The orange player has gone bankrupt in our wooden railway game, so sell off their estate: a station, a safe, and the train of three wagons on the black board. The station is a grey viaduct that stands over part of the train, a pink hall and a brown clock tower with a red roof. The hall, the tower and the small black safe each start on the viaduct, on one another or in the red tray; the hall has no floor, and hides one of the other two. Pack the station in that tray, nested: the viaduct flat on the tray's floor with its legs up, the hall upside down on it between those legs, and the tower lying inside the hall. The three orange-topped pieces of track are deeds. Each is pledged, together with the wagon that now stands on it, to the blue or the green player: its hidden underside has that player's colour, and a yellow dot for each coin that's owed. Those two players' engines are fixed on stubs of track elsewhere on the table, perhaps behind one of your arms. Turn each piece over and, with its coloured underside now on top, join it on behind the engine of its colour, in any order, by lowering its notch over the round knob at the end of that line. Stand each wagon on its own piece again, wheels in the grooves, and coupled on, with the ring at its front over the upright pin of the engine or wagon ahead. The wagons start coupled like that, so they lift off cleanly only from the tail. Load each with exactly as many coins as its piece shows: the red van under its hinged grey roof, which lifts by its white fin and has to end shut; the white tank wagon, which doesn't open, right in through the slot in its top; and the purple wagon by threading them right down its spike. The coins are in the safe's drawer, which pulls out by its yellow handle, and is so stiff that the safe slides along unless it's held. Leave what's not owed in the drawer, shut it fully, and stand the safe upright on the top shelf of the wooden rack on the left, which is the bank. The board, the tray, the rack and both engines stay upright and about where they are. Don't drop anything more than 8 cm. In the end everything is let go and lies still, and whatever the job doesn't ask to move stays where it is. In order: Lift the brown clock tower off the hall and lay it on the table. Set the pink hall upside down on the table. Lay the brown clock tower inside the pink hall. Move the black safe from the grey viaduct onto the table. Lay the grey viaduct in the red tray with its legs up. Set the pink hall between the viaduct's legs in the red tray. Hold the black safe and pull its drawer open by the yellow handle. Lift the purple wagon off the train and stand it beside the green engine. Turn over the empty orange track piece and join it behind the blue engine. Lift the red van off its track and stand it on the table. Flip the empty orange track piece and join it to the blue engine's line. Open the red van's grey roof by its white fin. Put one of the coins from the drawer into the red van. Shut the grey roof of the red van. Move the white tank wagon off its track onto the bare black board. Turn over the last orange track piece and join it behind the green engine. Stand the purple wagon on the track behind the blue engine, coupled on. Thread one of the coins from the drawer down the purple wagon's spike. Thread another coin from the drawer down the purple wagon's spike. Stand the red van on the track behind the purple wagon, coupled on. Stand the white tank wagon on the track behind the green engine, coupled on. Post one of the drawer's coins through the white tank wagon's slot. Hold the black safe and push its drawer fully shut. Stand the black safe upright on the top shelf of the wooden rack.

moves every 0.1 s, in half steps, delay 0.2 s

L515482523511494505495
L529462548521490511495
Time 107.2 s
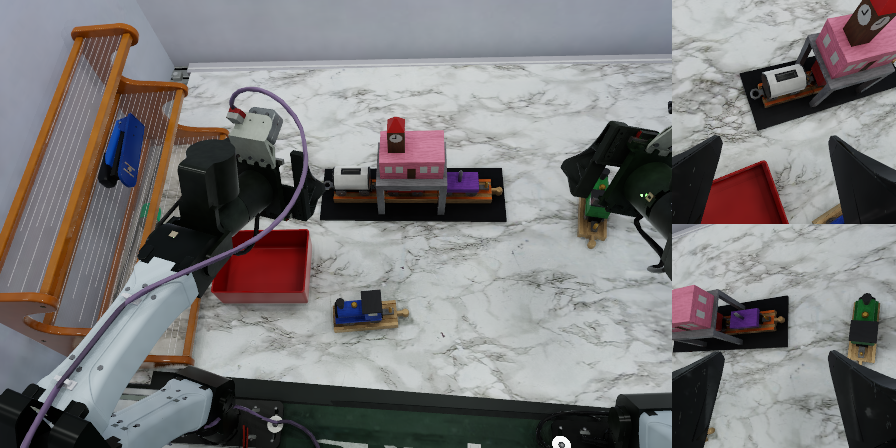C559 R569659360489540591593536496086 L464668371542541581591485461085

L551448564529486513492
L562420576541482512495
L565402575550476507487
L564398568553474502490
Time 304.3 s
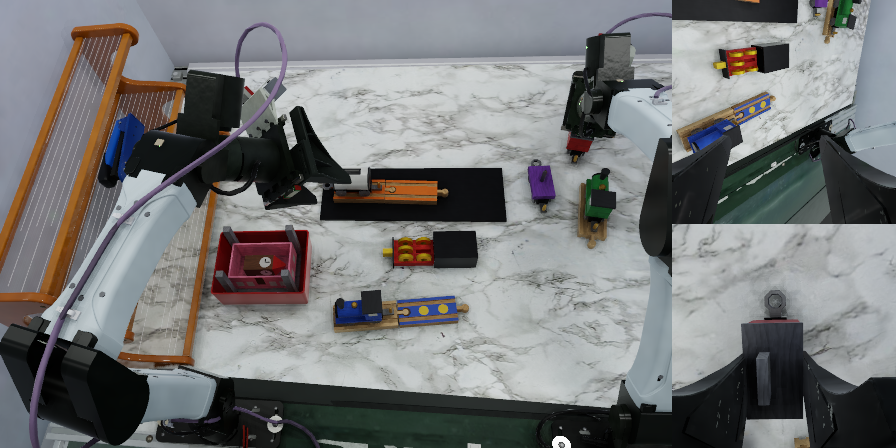C559 R590707416521576561595498469039 L478657358566566536572431496070

hold
hold
R502500501501500498518
R502500501501500498518
R502500501500500500518
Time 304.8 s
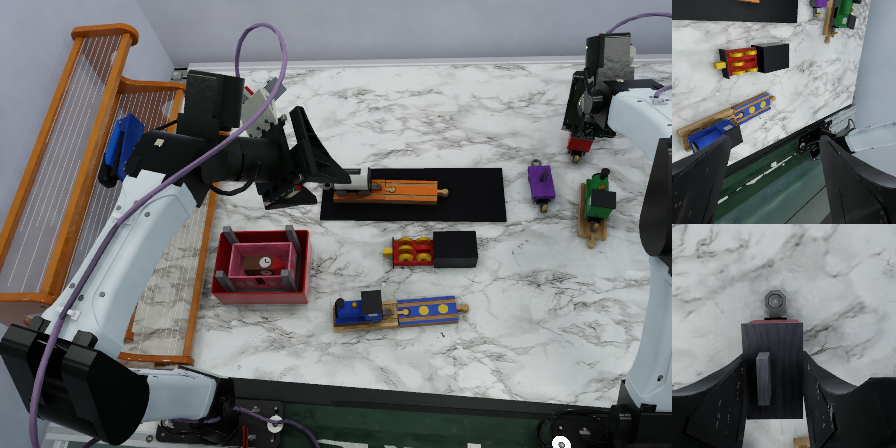C559 R590707416522576561595498468039 L478657358566566536572431496070

hold
hold
hold
hold
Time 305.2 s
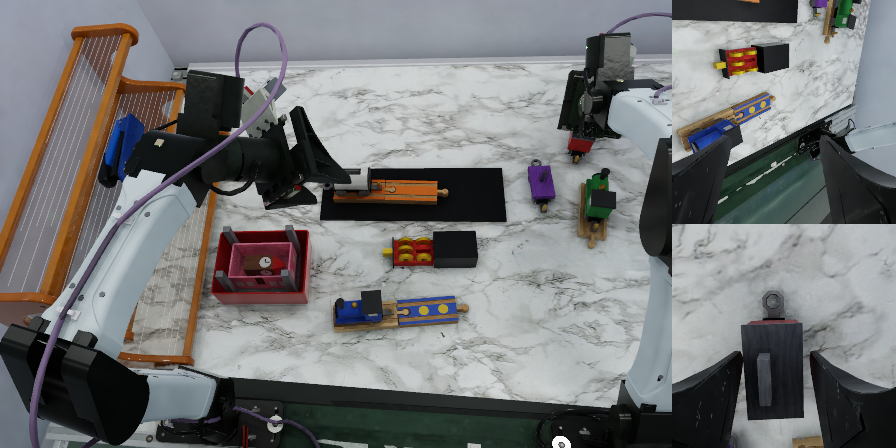C559 R591707416523576561595497468055 L478657358566566536572431496070

R498478490 L512502511509516504500
R496456480 L524506523515530510500
R492436485504498502500 L537518543529550519500
R488416489508498502500 L543532553536564527500
R485392481510498503500 L550548556543578531500
R483378471507498504500 L555558559549588531500
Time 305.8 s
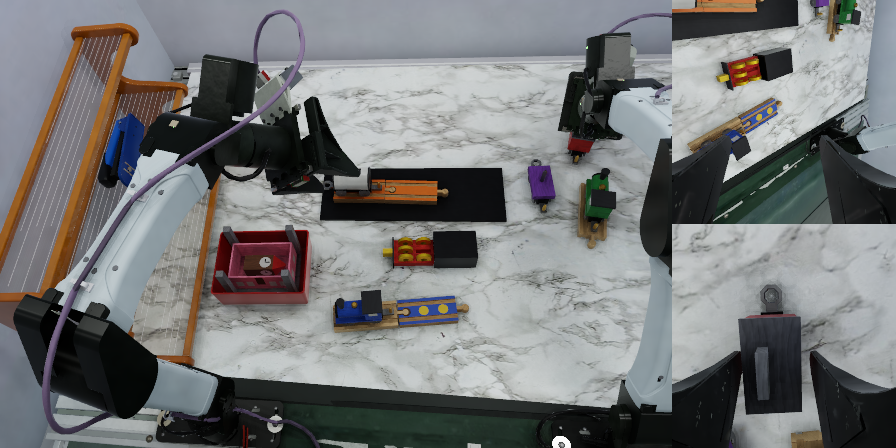C559 R591705414523577559595497468055 L483659365566568532575437479070

R480374468507498504500 L558570558552594531500
R480374468507498504500 L560576555553598529500
R484404478505498503500 L563584552553600524500
R486434484 L565590548552602522500
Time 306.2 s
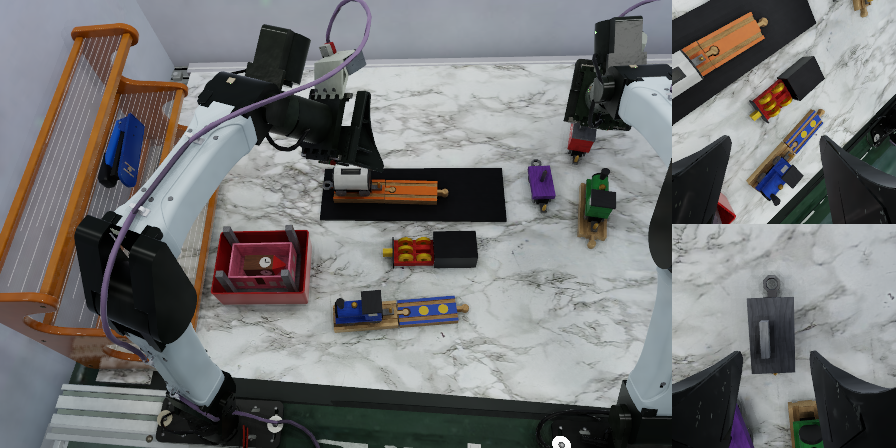C559 R589693411522576561595498468055 L493669377566572521566458437070

R491470491 L571598542552604517500
R493494492499500502500 L571606536550606516500
R494492495 L571604527546598510500
R494490495 L569600519542588505500
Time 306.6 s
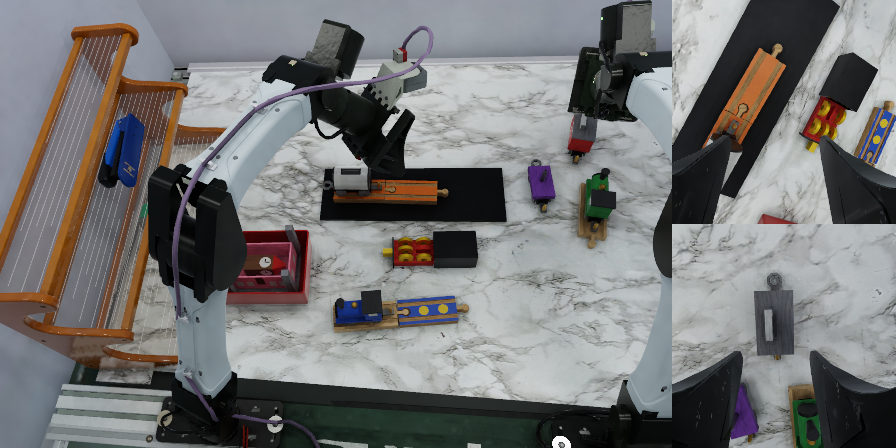C559 R589688409522576561595498468055 L505685388565575509532484407070

R494490495 L546592503527560505500
R494490495 L528582494513536505500
R494490495 L513548491506518501500
R494490495 L503530490502510501500
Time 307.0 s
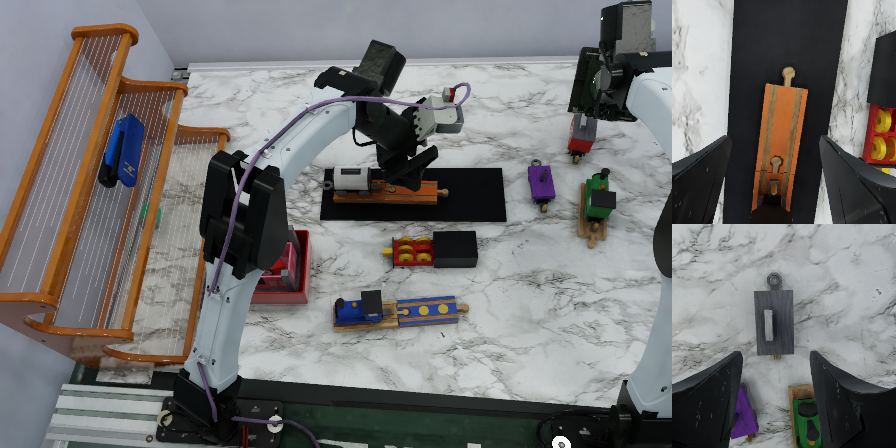C559 R589688409522576561595498468055 L514700391563578500500500400070

R494490495 L496520487497508501500
R496492496 L495512484496506500500
R496492496 L493512483495506502500
R498492495 L493514483493506501500
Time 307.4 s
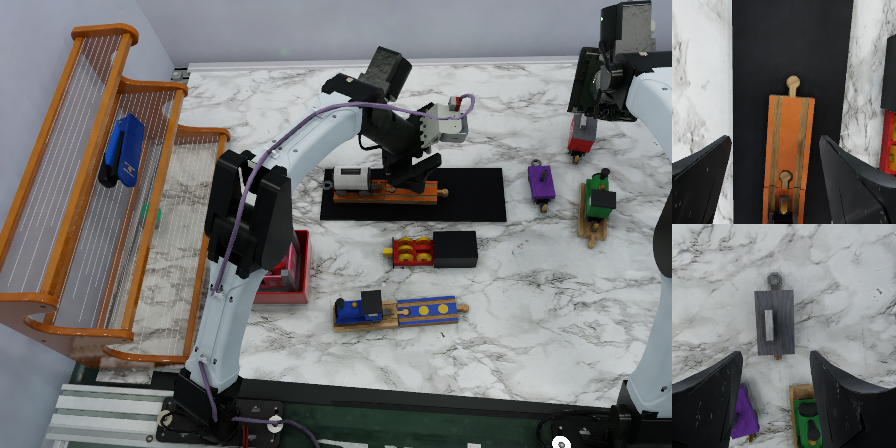C559 R589688409522576561595498468055 L515701392564577501497504400070

R498492495 L492514480492504503500
R498492495 L492514480492504503500
R498492495 L492514480492504503500
R497490496 L492514480492504503500
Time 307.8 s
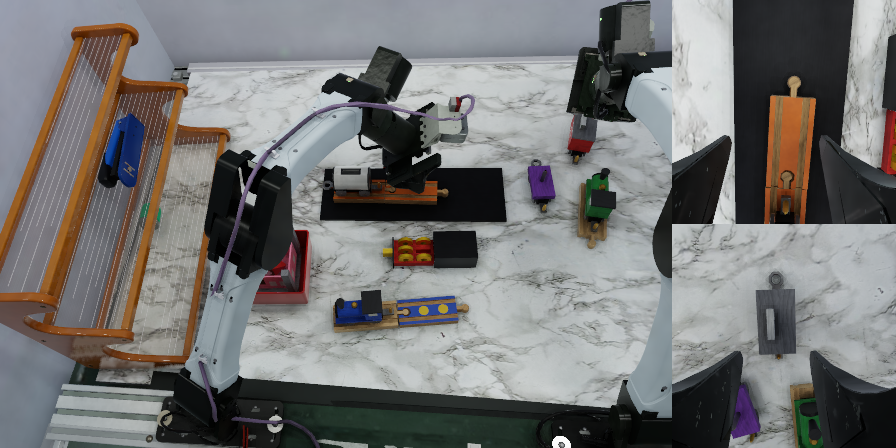C559 R588689409522576561595498468055 L515701392564577501496505400070

R499490497 L492514480492504503500
R499490497 L492514480492504503500
R499490497 L492514480492504503500
R499490497 L492514480492504503500
R499490497 L494512481492502503500
R499490497 L495508484493502501500
R499490497 L497504487494502499500
R499490497 L496504489
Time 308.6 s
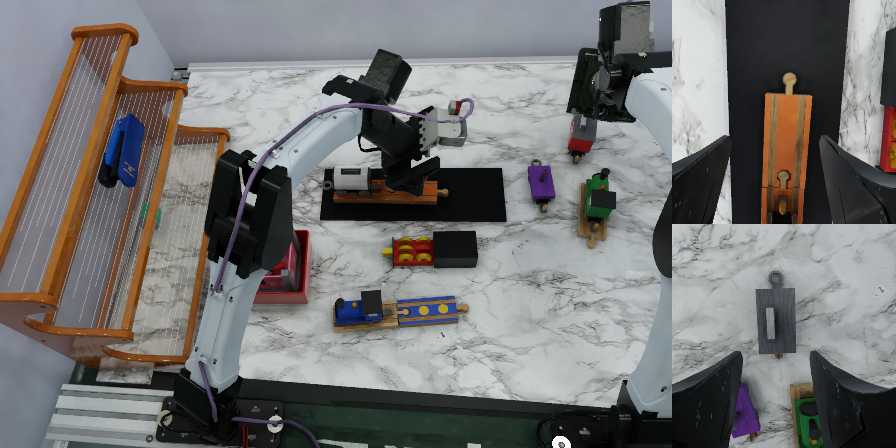C559 R588689409522576561595498468055 L514702391563578500495504400070

R499492497 L498502490
R499496497 L498502490
L498502490
R499504497 L498502490
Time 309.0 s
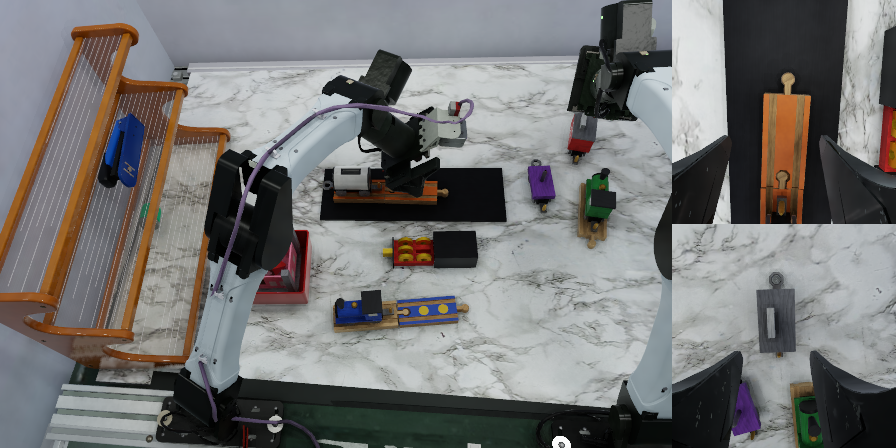C559 R588687409522576562595499468055 L514703391563577499495503400070

R499504497 L497502492
L497502492
L497502492
L499502493
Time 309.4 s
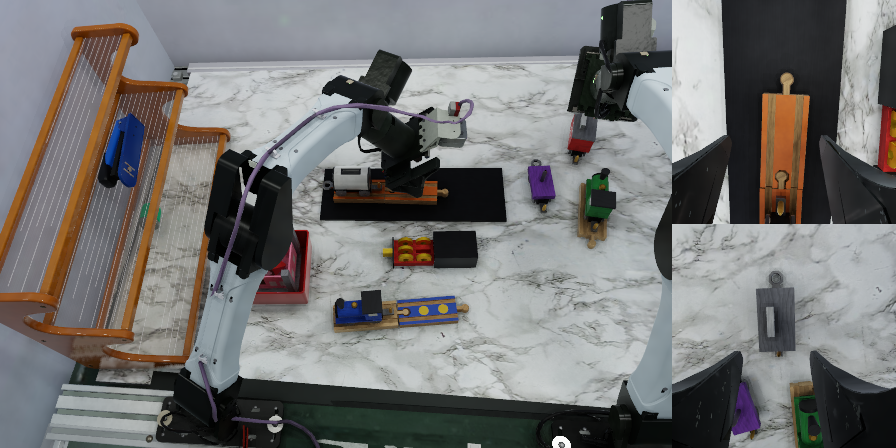C559 R588687409522576561595499468055 L514703390563577499495503400070

L498502495
L498502495
L498502495
L498502495
L498502495
L498502495
L497502496
hold
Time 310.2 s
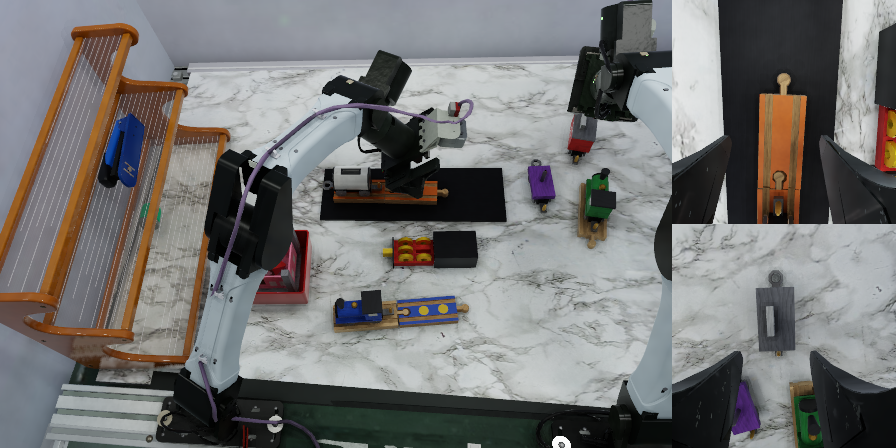C559 R588687409522576561595499468055 L514703390564577498494502400070

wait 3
L504516496499502502500
L508528493502506501500
L510536494502508501500
L513534497502508501500
L519526503505506498500
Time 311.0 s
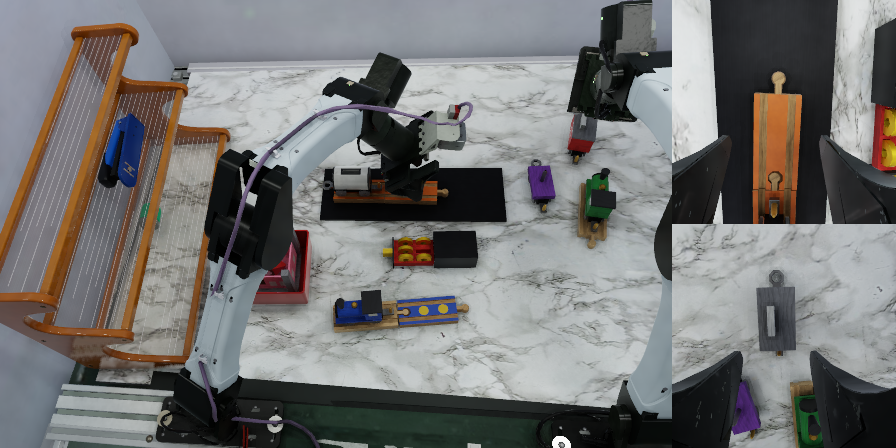C559 R588687409521576561595499468055 L514705388562578495493500400070

L521520506506504496500
L521516506506502496500
L521516508504500496500
L519520507
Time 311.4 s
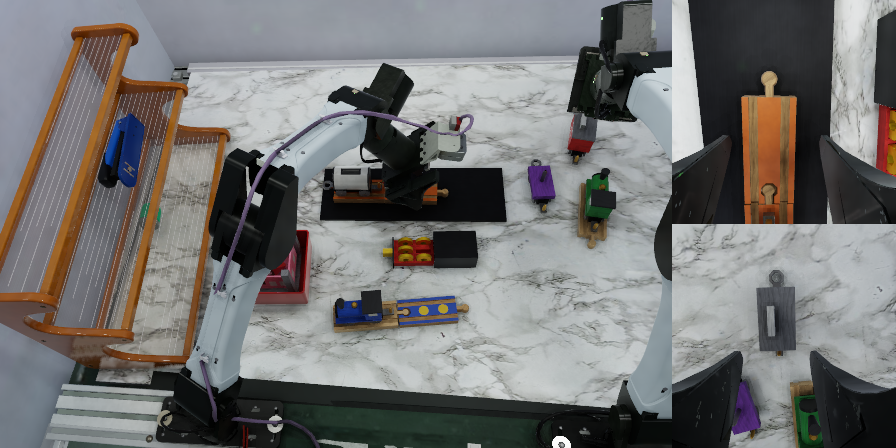C559 R588687409521576561595499468055 L515709387562578494491500400070

L517520506
L515514505
L515508505
L513504505
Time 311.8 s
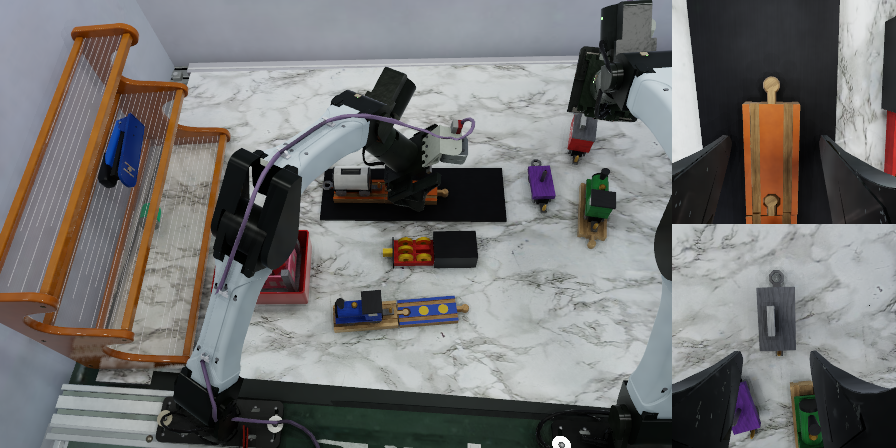C559 R588687409521576561595499468055 L515711388562578494491500400070

L513504505
L512504504
L512504504
L512504504
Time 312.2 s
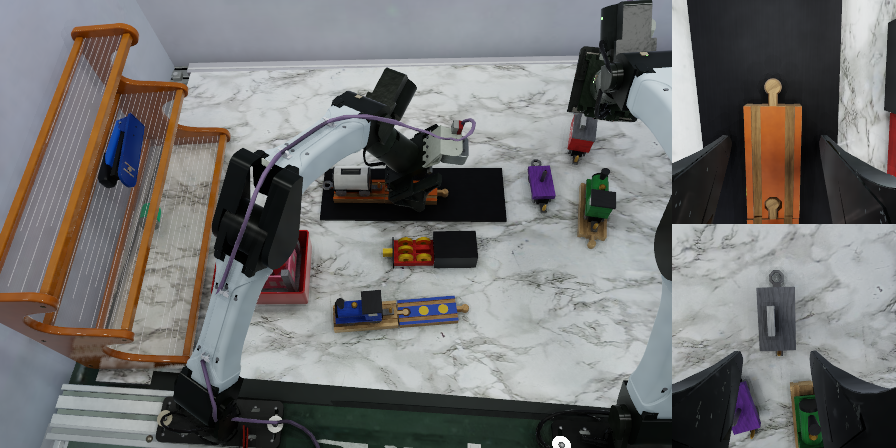C559 R588687409521576561595499468055 L516711388562578495491501400070

L512504504
L512504504
L513504502
L510502503
L508500502
L504500502
hold
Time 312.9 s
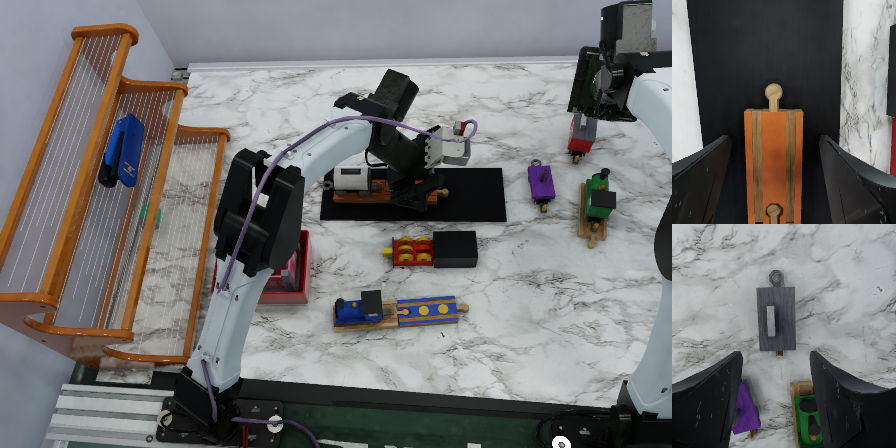C559 R588687409521576561595499468055 L517712388563578495490501400070

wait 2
L502500501500498500460
L502500501500498500460
L502500501500498500460
L502500501500500500460
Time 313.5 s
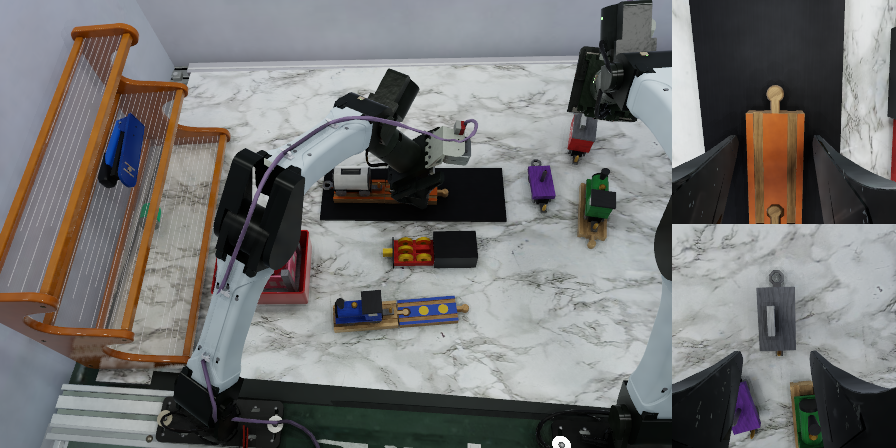C559 R588687409521576561595499468055 L517712388563577495491501400043

L502500501500500500460
L502500501500500500460
R491460504505490503500
R482422509510482503500
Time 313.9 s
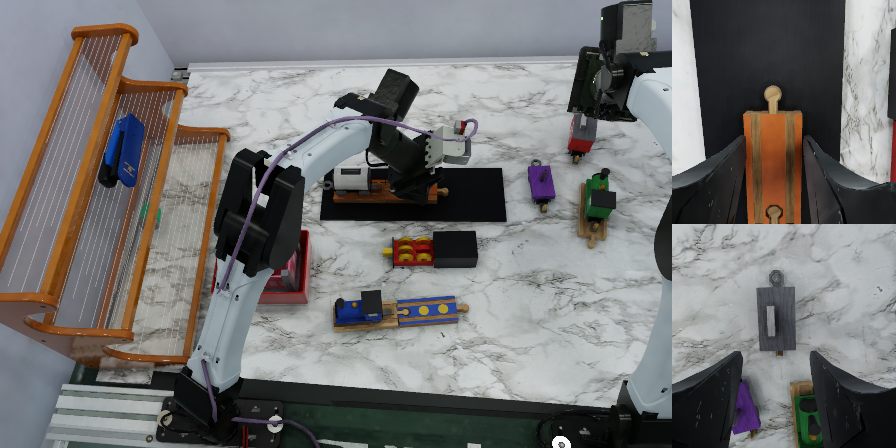C559 R588687409521576561595499468055 L517712388563577495491501400043

R472380511519472503505
R466342514530464504505
R455328504540454500508 L502472501
R446330495546446498505 L502444501503500499490
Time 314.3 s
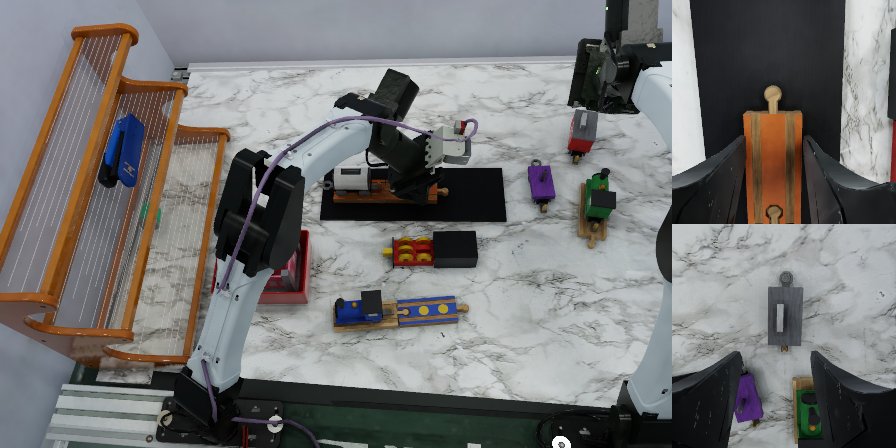C559 R585677409514573567597502477060 L517712388563577495491501400043

R437338482550438494507 L500418500
R427346477554432491500 L501398498
R422364463559428485506 L497388496500498500490
R419368457564426480500 L495384493
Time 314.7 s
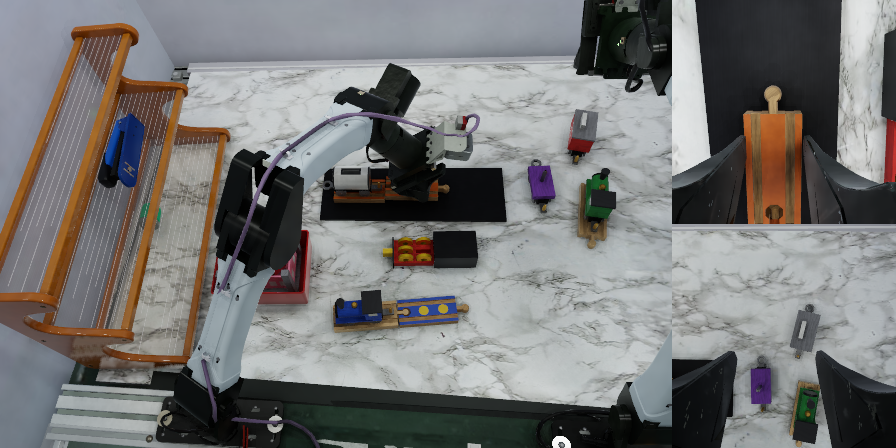C559 R579651405496556583600503502067 L518707389563577495491501400043

R418378445571426475506 L507380477482480491490
R418376441576428473500 L522384460462462481490
R418386427583430468505 L535392439437444473490
R416392417587430465500 L549374433428434466490
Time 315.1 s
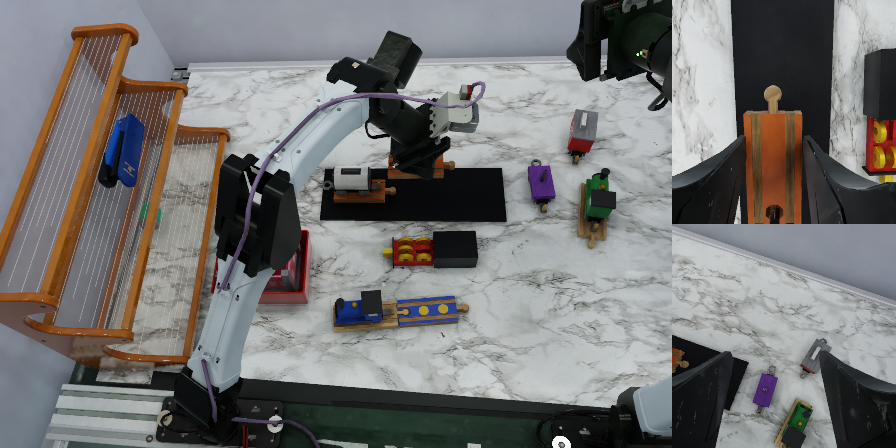C559 R569634394471532590594490533073 L520693389566575496497497400043

R419412408589434462505 L556350429421432460490
R422424402590438460500 L559332431418432454490
R425448395590442458506 L556324429413438454490
R429466388591446456500 L550324427406442455490
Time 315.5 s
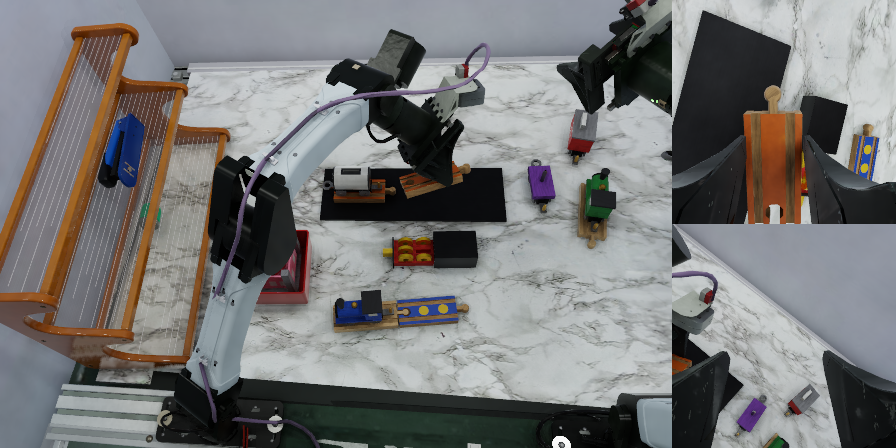C559 R559623377447505585577461550078 L526683379576565492526459413043

R433490379592448455505 L542320425402452459490
R434508373592452455500 L536320420396458461490
R441540367592456455500 L524320420396468466490
R447566366592460455500 L513324417397474468490
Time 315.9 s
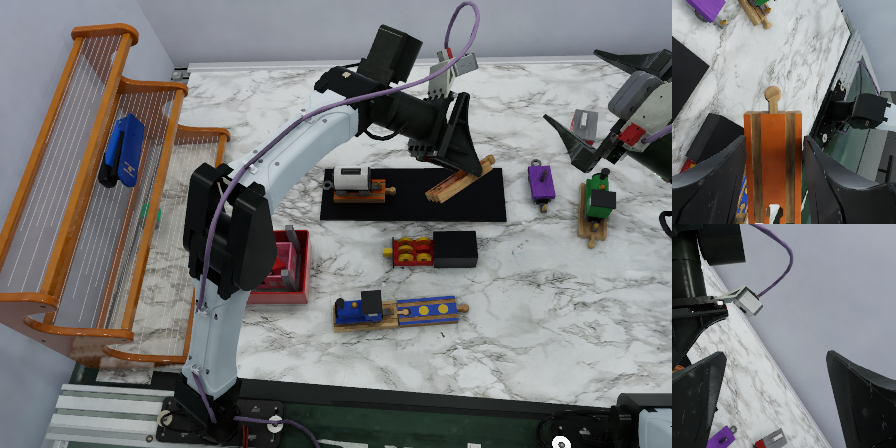C559 R549623357427486567554428544084 L533666369587547487537420452043

R450590381582464461500 L505338428412482474490
R453598398573470465500 L497356436426488478490
R451556460549482478500 L494386459455494482490
R448518514529492488500 L492416476478496487490
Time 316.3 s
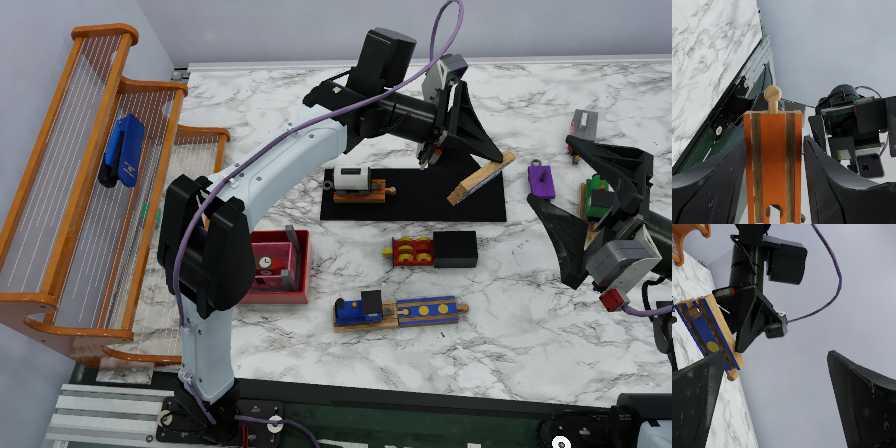C559 R542637337413479545532407518084 L535650358593531479532405501043

R464488536513500496500 L495446493494496490490
R490488546504510500500 L496466498501496494490
R508486533502514501500 L494470499505496494490
R508484520502510501500 L495474497507496495490
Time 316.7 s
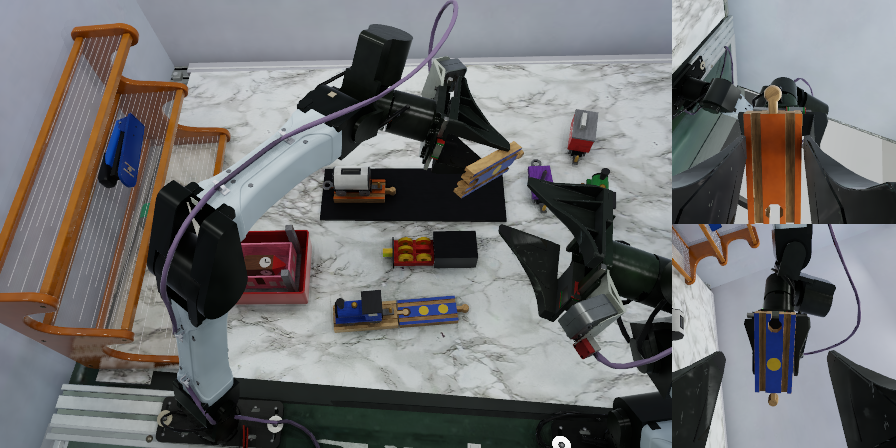C559 R534642335408480534525404511084 L536645357594526477530406515043

R506486519499506502500 L493474496508498493490
R505492521496506503500 L493474496510498494490
R505494525495506502500 L493472496510498494490
R504494522495506502500 L493470496510498494490
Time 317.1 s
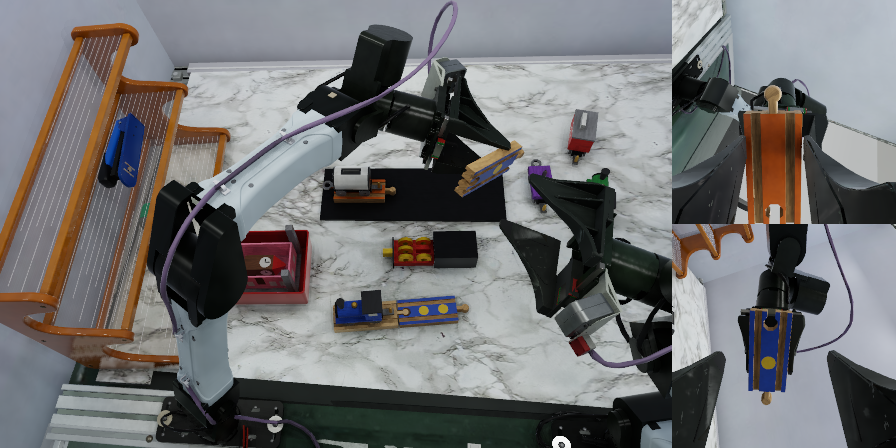C559 R535640334409479535525403506084 L536645357594526477530406516043

R504494522495506502500 L493470496510498494490
R504494522495506502500 L493470496510498494490
R505496525495506502500 L493470496510498494490
R505496525495506502500 L493470496510498494490
R504496522495506502500 L493472496510498494490
R505496521495506502500 L495472497510498494490
R504494518496506503500 L495478497509498496490
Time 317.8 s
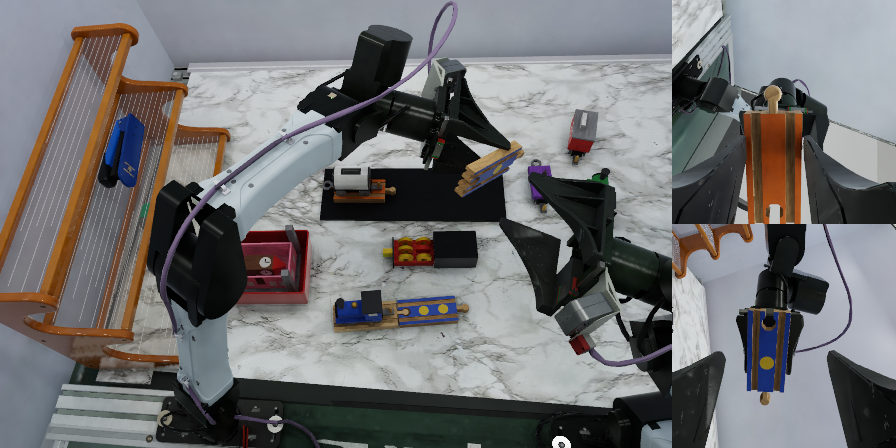C559 R535640335409479535525403507084 L536644357594525477529406515043

R504494518496504503500 L497488501505498498490
R504496518495504502500 L496494503
R504496518495504502500 L496494503
R504494515 L496494503
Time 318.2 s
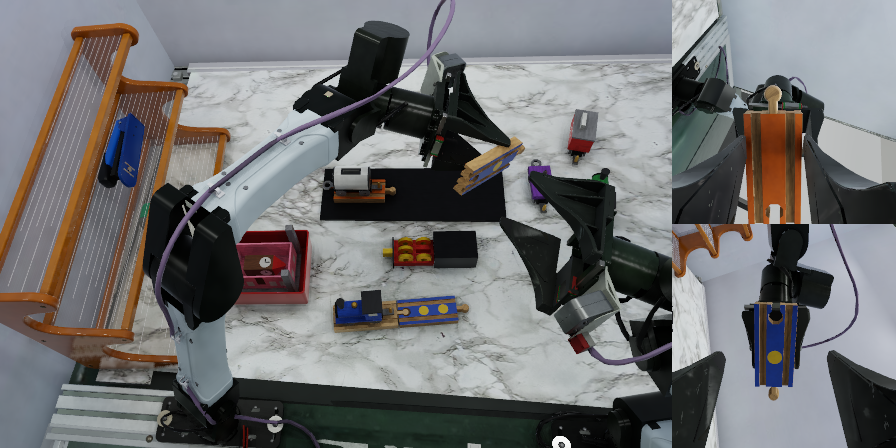C559 R535640335409479536525403507084 L535642356594524478528405513043

R504494515 L497494501
R504494515 L497494501
R504496518495504502500 L496494503
R504498518495504502500 L496494503
R504498515495504502500 L497494501
R504502513495504502500 L496494503
R504500513 L497494501
R503500513 L497494501
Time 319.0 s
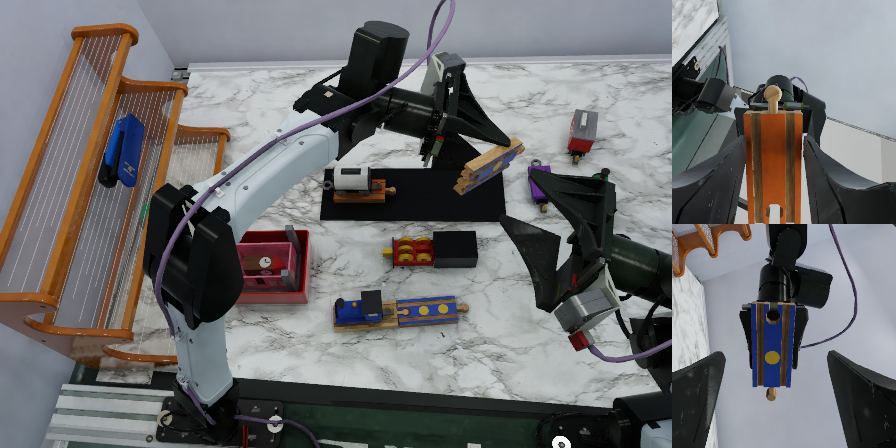C559 R535639336409478536526404507084 L535642356594524478528405513043

R503500513 L497494501
R504500511 L496494503
R504500511 L496494503
R504500511 L497494501
R503502513 L497494501
R503502513 L497494501
R504500511 L496494503
R504500511 L496494503
R493498523496502504500 L497494501
R481496538494502508500 L499494502
R470494546496502509500 L498494504
R469488543499504506500 L498496504
R481480533504506504500 L498494504
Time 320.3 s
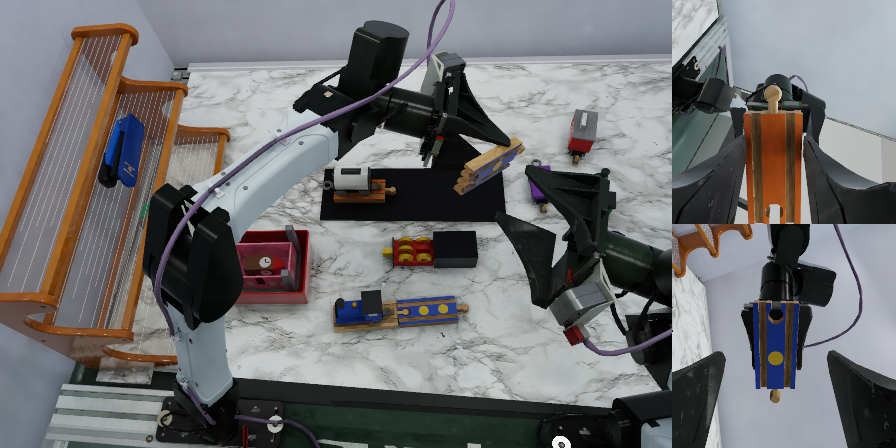C559 R532641339409479536526404511084 L535642356594524478527405513043

R487472525509508504500 L498494504
R488474523509506504500 L499496502
R487482522507504504500 L498496504
R487484522505504503500 L498496504
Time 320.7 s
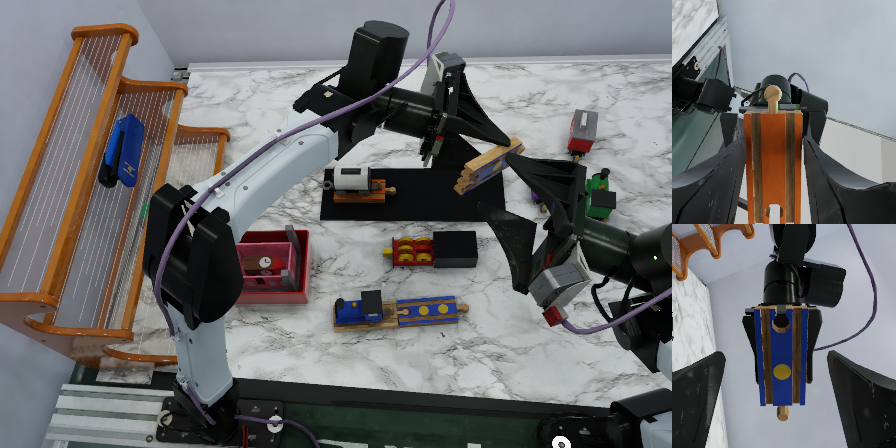C559 R529640343410478537528405512084 L535642356594524478527405513043

R487482521505504503500 L498494504
R493482514505504503500 L498496504
R496486512505504503500 L498496504
R501492507502502501500 L498494504
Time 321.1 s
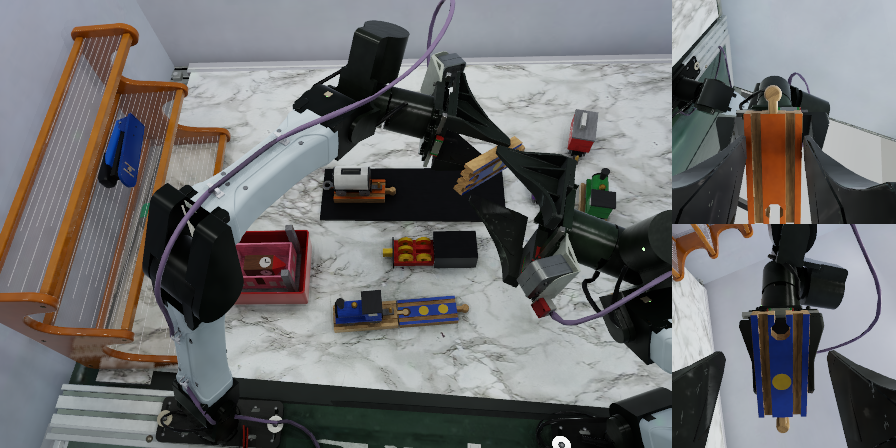C559 R527640345410478537528405512084 L535642356594524478527405513043

R500498504497502501500 L498494504
R500498504 L498494504
R500498504 L498496504
R500496504 L498496504
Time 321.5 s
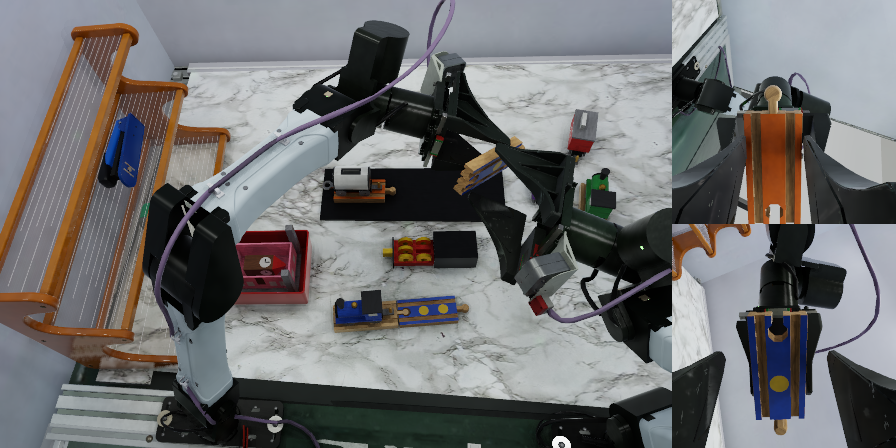C559 R527640346410478538528405512084 L535642356594524478527405513043

R500496504 L499496502
R500496504 L499494502
R500496504 L499496502
R500496504 L498496504
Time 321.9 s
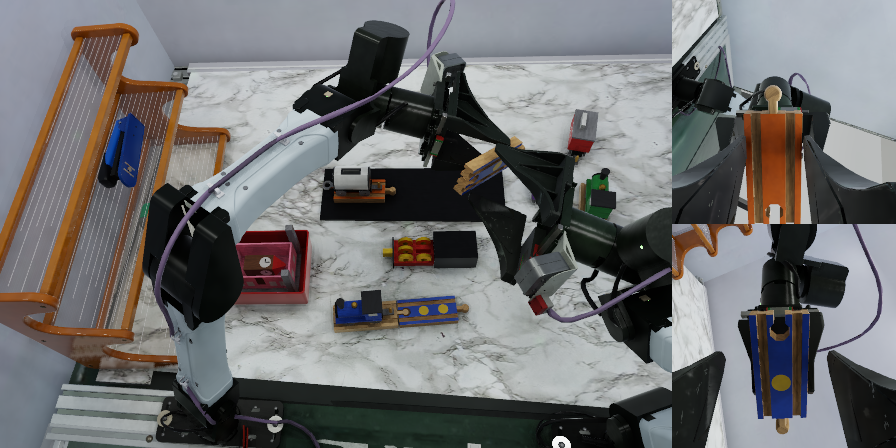C559 R527640346410478538528405512084 L535642356594524478527405513043

R498496504 L498496504
R498496504 L499496502
R498496504 L499496502
R498496504 L499496502
R498496504 L498496504
R499496502 L498496504
L498496504
L499496502
R499498502500500500460 L499496502
R499498502500500500460 L499496502
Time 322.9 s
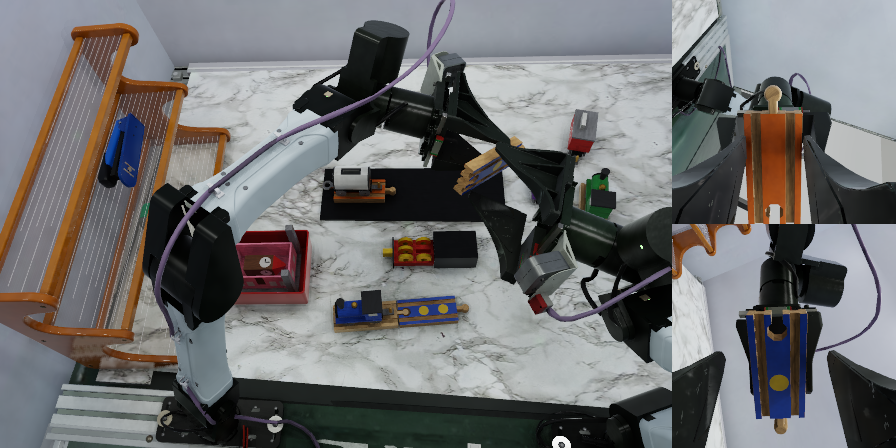C559 R527640346410478539529405512084 L535642356594524478527405513043

R499498502500500500460 L499496502
R499500502500500500460 L499496502
R499504502500498500460 L499496502
R499502502500498500460 L499496502
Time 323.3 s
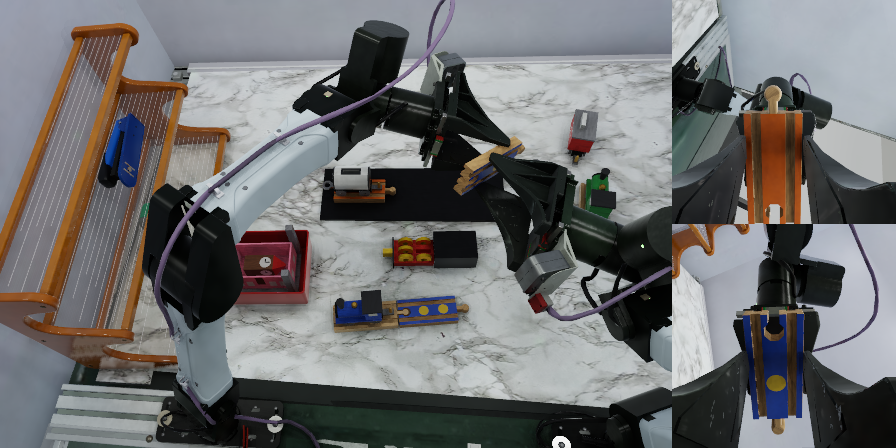C559 R527639346411478539529405511044 L535642356594524478527405513043

R499502502500498500460 L499496502
L499496502
R499504502
R499504502
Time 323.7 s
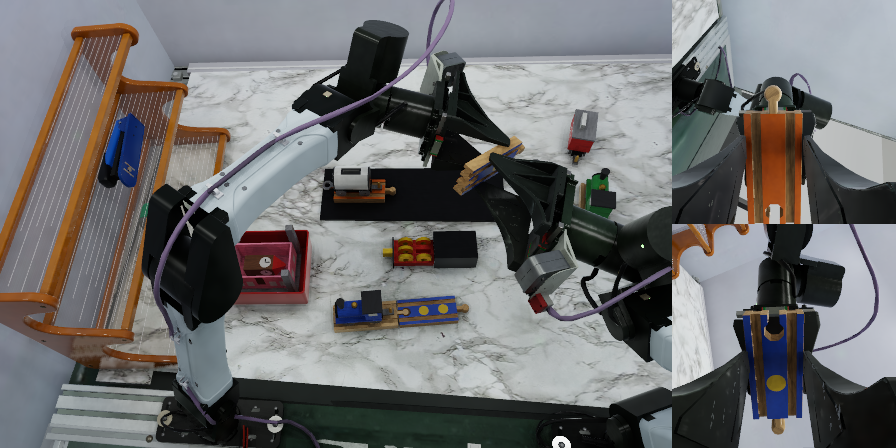C559 R527639346410477538529405511043 L535642356594524478527405513043

R499504502
R499504502
R499506502
R499506502
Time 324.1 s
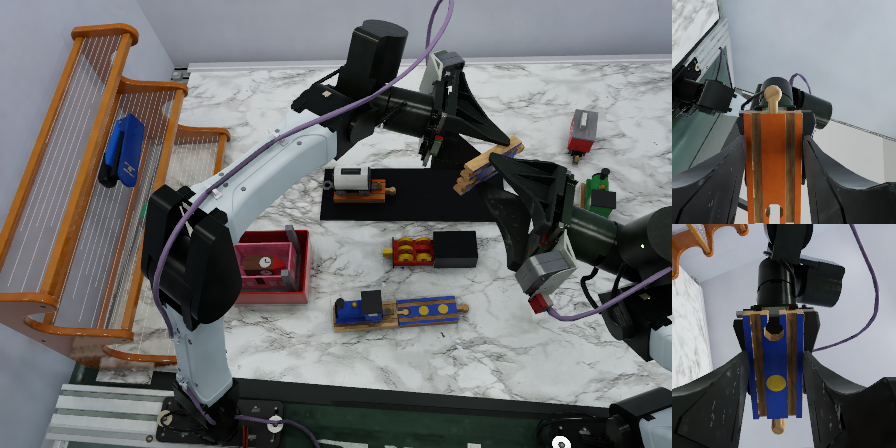C559 R527639346410477538529405511043 L535642356595524478528405512043

R499506502
R499504502
R499506502
R499506502
R499504502
R499506502
R499506502 L502498501501500498528
R499506502 L502500501501500498528
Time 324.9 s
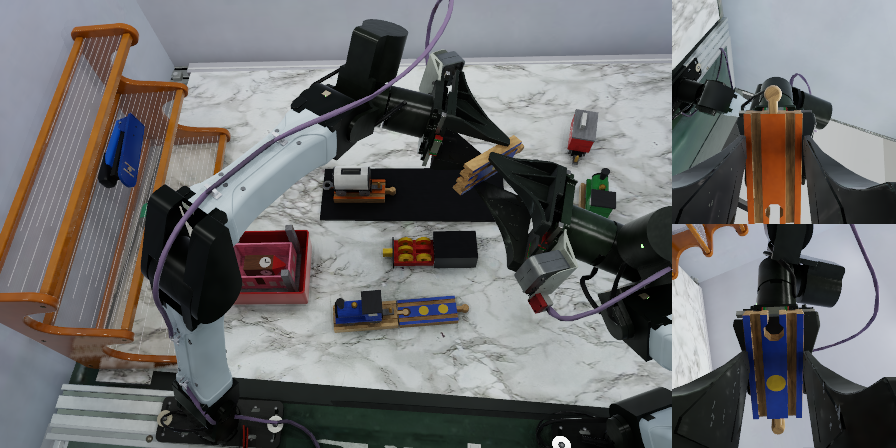C559 R527639346410477538529405510043 L535642356595525479528405512043

R499506502 L502500501500500500526
hold
hold
hold
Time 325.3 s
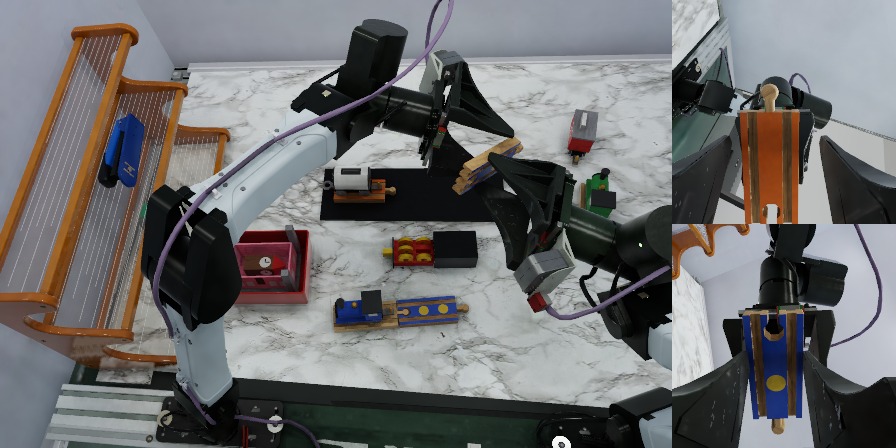C559 R527639346410477538529405511043 L535641356595524479527404512070

L500506500
L477496511498502499500
L453486523
L435484532
L421484536501502498500
